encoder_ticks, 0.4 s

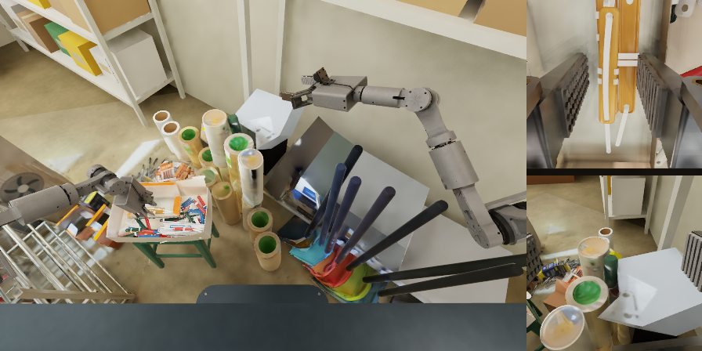R joints -69 86 92 -99 55 53 -31, 666 -84 905, 62 69 -37, 75 -66 1, 81. L joints 61 79 -49 -55 -41 54 56, 498 432 474, 15 -5 -99, -99 2 -15, 32. Torso joints 17. Base. Camera 64 -1 1357, 56 0 -83, 0 -100 0
1260,3026,3091,918,2675,2651,1698,81,2741,2949,1491,1420,1580,2657,2689,32,17,0,0,2048

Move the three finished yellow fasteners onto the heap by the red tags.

1260,3026,3091,918,2675,2651,1698,81,2739,2952,1492,1429,1579,2652,2692,33,17,0,0,2048
